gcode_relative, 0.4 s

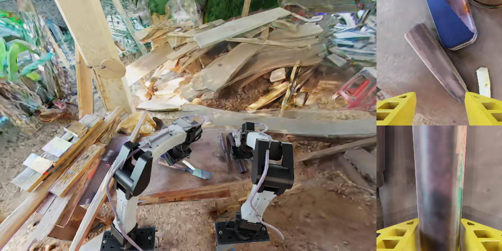R 334 -299 17, 20 0 -98, 5 -100 1, 33. L 302 32 93, 9 28 -96, 57 -80 -18, 47. Camera -117 -11 826, 65 -4 -76, -7 -100 -1

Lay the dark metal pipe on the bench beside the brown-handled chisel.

T1 G91 G1 X-0.7 Y0.2 Z-0.4 A-0.4 B-0.2 C-0.1 S0.0
T2 G91 G1 X-7.7 Y-59.8 Z-11.7 A0.5 B2.9 C1.4 S45.6
